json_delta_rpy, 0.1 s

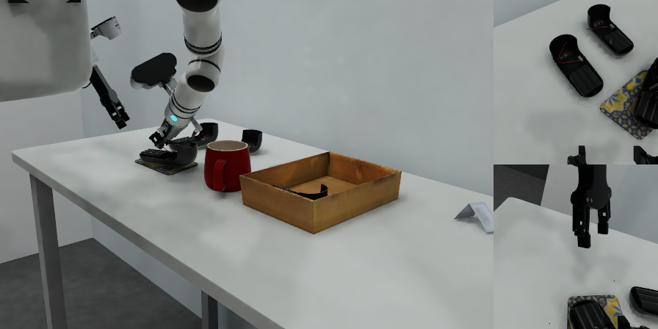R 367 191 53, 24 77 -59, 94 -2 35, 11. L 347 328 85, 37 -28 -89, -60 -80 0, 62. Camera -302 -812 362, 65 71 -29, 74 -68 0

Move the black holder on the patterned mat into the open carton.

{"right": {"position": {"x": -0.4, "y": 0.0, "z": 0.5}, "grip": 0.18}, "left": {"grip": 1.00}}
